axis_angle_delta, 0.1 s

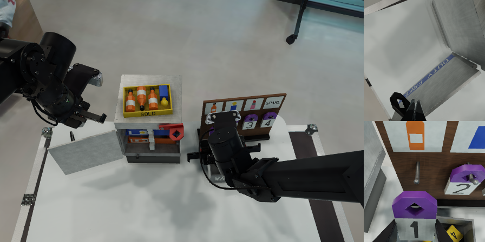R 369 -119 120, 79 7 -60, 9 -100 0, 33. L 369 200 220, 21 -9 -97, -40 -92 0, 0. Camera -28 -5 780, 57 -3 -82, -4 -100 1

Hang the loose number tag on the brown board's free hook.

right position: 0.8 0.3 0.0; rotation: 0.68 -0.71 -0.19 0.2; gripper: 0.0
left position: 0.0 0.0 0.0
